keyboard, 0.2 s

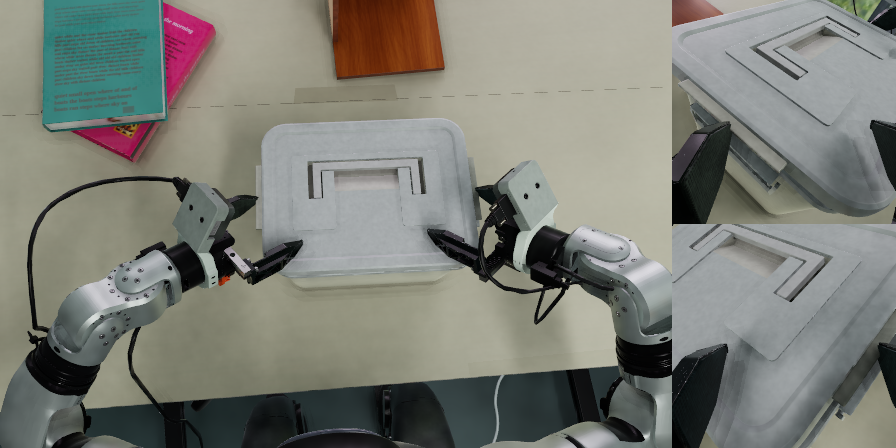R 141 739 225, -69 51 51, 70 28 66, 82. L -72 736 212, 77 37 52, 63 -31 -71, 79. Camera 918, 0 96 28, 100 0 0

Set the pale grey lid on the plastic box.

L> x1
